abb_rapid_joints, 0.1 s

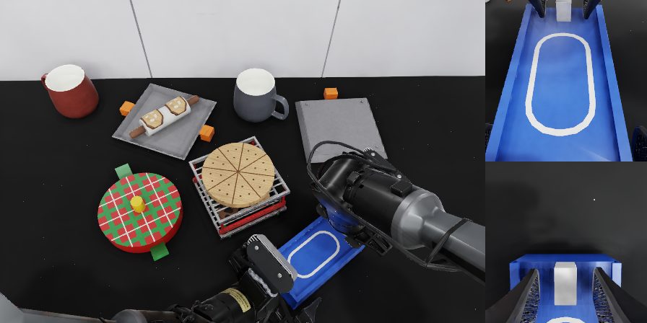R joints 32 92 -56 -22 58 97, 274 -210 62, 22 -26 -94, -78 -63 -1, 36. L joints -75 109 -49 -48 -26 34, 196 -113 31, 51 -64 -57, -78 -62 0, 100. Camera 16 -37 628, 56 0 -83, 1 -100 0
T_ROB_R: MoveAbsJ [32.4,92.0,-55.5,-22.4,58.4,97.1], vmax, fine, tool0;
T_ROB_R: g_MoveTo 36.2;
T_ROB_L: MoveAbsJ [-74.8,109.3,-49.2,-48.2,-26.0,33.8], vmax, fine, tool0;
T_ROB_L: g_MoveTo 99.8;

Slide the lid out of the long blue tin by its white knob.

T_ROB_R: g_MoveTo 35.8;
T_ROB_L: MoveAbsJ [-74.8,109.3,-49.2,-48.0,-26.0,33.7], vmax, fine, tool0;
